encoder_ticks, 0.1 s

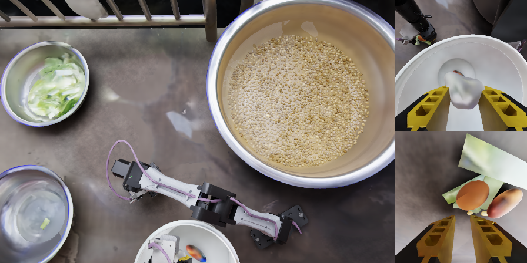R joints 41 140 121 -75 0 -53, 341 -9 22, -5 -5 -100, 100 8 -6, 25. L joints -74 89 106 -83 -6 -43, 106 -2 292, 21 -38 -90, -53 -82 22, 41. Camera 192 -170 1083, 23 -5 -97, -47 -88 -7
2517,3639,3419,1196,2049,1442,25,1203,3055,3256,1108,1982,1563,41

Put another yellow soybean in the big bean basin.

2511,3623,3372,1274,2048,1420,25,1144,3090,3101,1108,1986,1599,40
